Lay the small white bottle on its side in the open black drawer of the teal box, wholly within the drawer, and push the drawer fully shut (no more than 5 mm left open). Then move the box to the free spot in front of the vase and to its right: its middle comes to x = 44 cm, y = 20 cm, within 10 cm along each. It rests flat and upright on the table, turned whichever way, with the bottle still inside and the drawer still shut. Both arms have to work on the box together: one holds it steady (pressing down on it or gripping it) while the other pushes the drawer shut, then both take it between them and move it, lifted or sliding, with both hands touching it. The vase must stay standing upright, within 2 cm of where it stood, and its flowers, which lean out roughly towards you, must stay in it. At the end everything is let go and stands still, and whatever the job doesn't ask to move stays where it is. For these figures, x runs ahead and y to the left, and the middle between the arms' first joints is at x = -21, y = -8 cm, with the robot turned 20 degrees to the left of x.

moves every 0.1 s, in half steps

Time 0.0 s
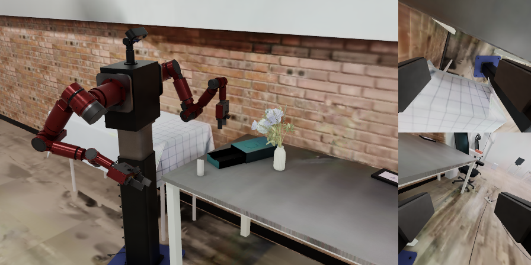C520 R442690601587537468479471407077e317657645 L534691797500600498466498406078e493669816

R508500512502494502500 L506496498502508498500
R518500524502488502500 L512490494504516498500
R535500545504478504500 L528478487506532494500
R547502563506472506500 L540468483508546490500
R564498585506460506500e546514315 L558460477514562488500
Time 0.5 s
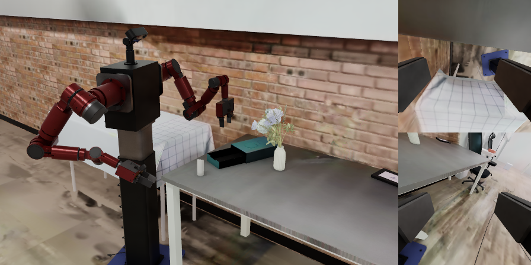C520 R449691610589542483493475404077e318659631 L540687795504600501445504417078e498665818

R574498598508452508500e586514288 L571454470518576486500
R576498600504446510500 L589462464518576484500
R578496600508448508500 L601472458516574484500
R580494596508450506495 L605482458516570486500
R582494594506452506495 L609490456514566486500
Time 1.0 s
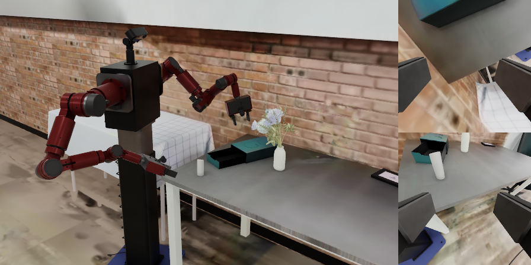C520 R470693642580550533543490411074e354661586 L567679782524597506405524483078e513646821

R584492594506452506500e682464418 L609492454514564486500
R584490594508452506500e689442434 L605492454514562488500
R574492572504460504500 L587492460512550490495
R561492563504468502500 L573492468510542490495
R543494545504478502500 L548496477506528494500
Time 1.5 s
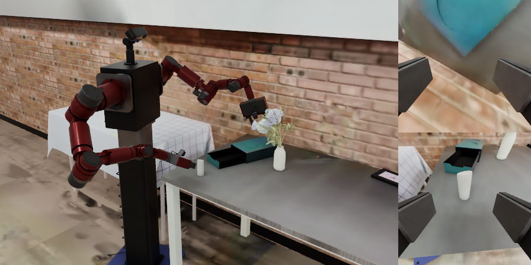C520 R487692664559550563573500432074e393650574 L591678771536593501412533533074e519632816

R529496529502486502500e580440490 L528496487504516498500
R514498514500492500500e544458493 L512498494502508498500
R506500498 L502498498
hold
hold
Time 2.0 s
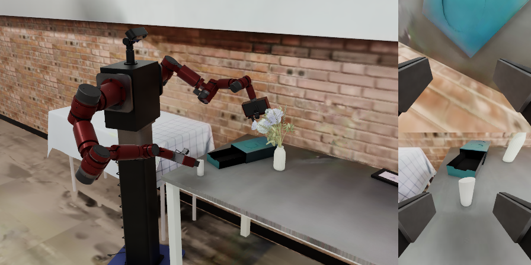C520 R489692667555550567577500436074e403644573 L593678770537593500414534538074e520630814

hold
R508506506 L508510502
R514512514 L516520506
R529526531500500500493 L524538509498502496500
R541536543500500500493 L532552513498502494500
R535532545500500500492e547516539 L518556514
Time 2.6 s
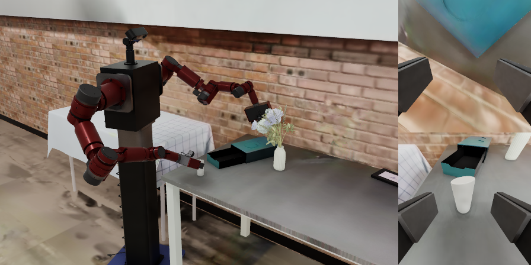C520 R496698673556550566576500435066e409648579 L599686772540592499415537538074e519632815

R529528539500500500494e541508533 L506548506
R523522528498498500492 L500544500
R516514524500498500493 L498544500
R508506512500500500465 L498546500
R502502506500500500466 L498546500
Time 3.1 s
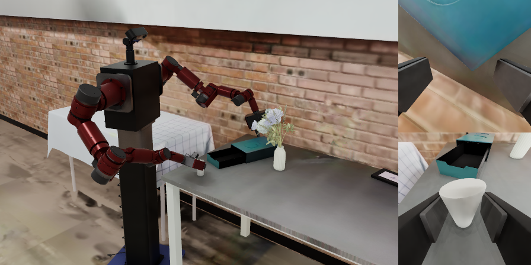C520 R501702678556550566577500436037e415650585 L599698772540592499415537538074e517636814

R500500502502500500483 L498538500
R500500500500500500492 L498530500
R500500500500500500492 L500516500
R500500500500500500492 L500506500
hold
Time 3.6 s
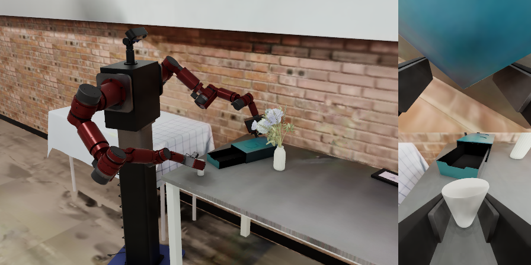C520 R501702679556550566577500436032e415649585 L599703772539592499415537538074e517638813

hold
hold
R500488500 L498498494
R500476500 L496498490
R502452500 L488500480
R502432500502502502490 L479500472
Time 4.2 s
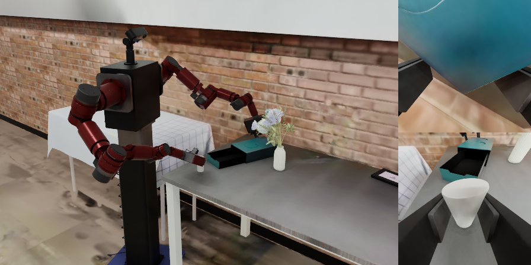C520 R501695679556550566576501435032e416646583 L598703769540592499415537538074e516639812

R504438502508512510490 L467500467
R506452506512520518490 L457502463
R508472516523530532490 L449504459
R510486522529540541490 L447504457
R511492528533546547490e503564556 L455504463
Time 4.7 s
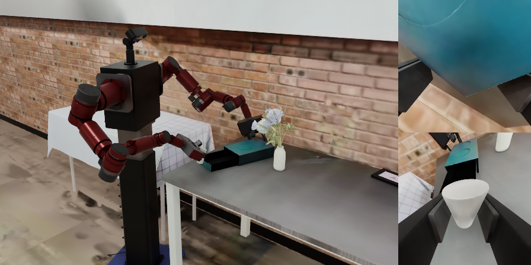C520 R503686680559554560555528421032e418647585 L587703761540592499415537537074e514644810

R513490530537550553490e505566568 L465502471
R511492534541552555490 L476500481
R513492534539554551490 L484502488
R513494532537556551490 L494490494
R513496532539556549490 L498476498
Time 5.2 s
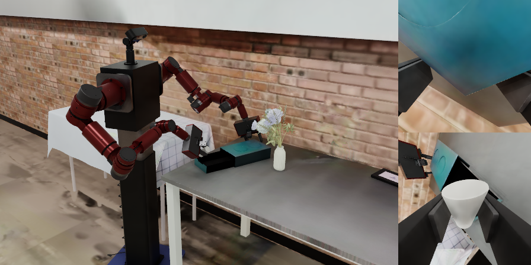C520 R507685687557566549480570431032e423659605 L581702756539592499415537538074e512646809

R513498534539556547490 L502448500
R513502532537558547490 L504426502
R513504532535560545490e512520588 L504434498496506498495
R513506532535560543490e508518590 L502452494494512496495
R511510536537562541490 L492480488488528494477
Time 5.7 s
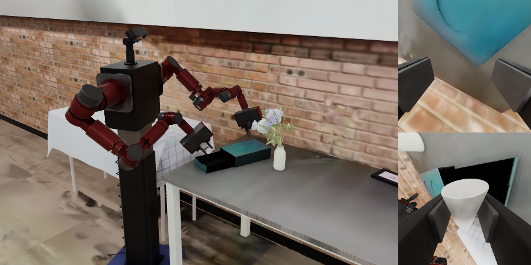C520 R511687693553574541423562486032e427663625 L581687754541591492419540544062e514642813

R513512532535564541490 L482500478482544492479
R511516530533566541490 L476516479478552492469
R513516530531566539490 L474518477476558491474
R513518532529564539490 L476516483480552490474
R513516530529564539490 L478514486482544492481
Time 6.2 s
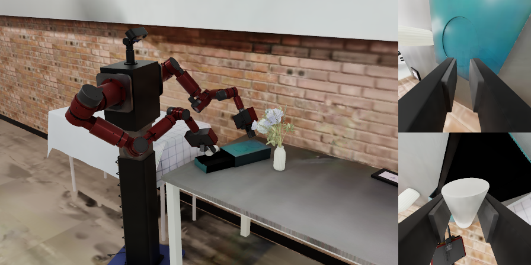C520 R515693699545583532419523554032e429660644 L575689747534582454452557567011e511650829

R511512526525554531490 L486514490488530496486
R508510522521546526490 L494514496494516498492
R504506514514530518490 L496514498496508498500
R502502510508516512490 L498520502
R502502504504508506490 L498520500
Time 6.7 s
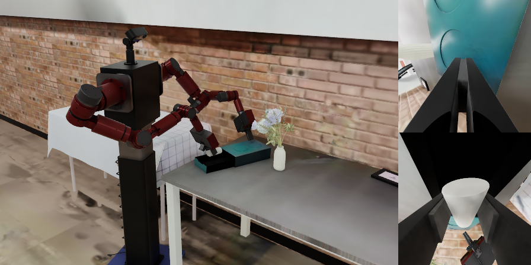C520 R516695703539587531438500579032e432655651 L573693746530579446461562569000e509652834

L500518500
Re508496484 L500510500
Re508496484
R502500494
hold
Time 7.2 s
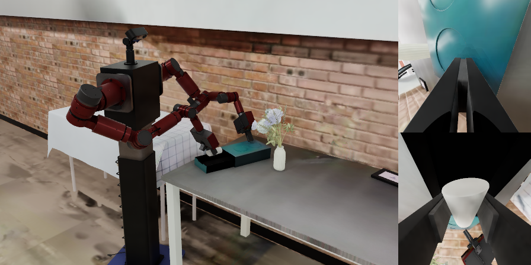C520 R517695703539587530439500579032e433655650 L573695746530579446461562569000e509653834

hold
hold
hold
hold
hold
